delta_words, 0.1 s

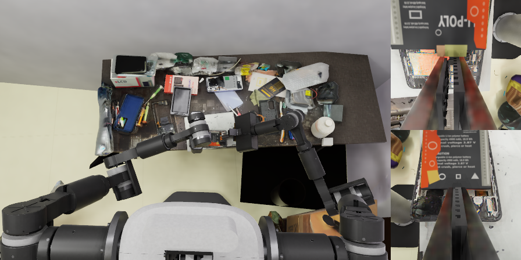R 114 1245 348, -71 71 0, -1 -1 100, 0. L -7 1234 338, 0 100 3, 1 3 -100, 4. Camera 1280, -1 96 29, 100 1 0

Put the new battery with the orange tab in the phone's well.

R up 2 away 2 tipaway 0 L right 2 down 2 tipaway 0 close 4
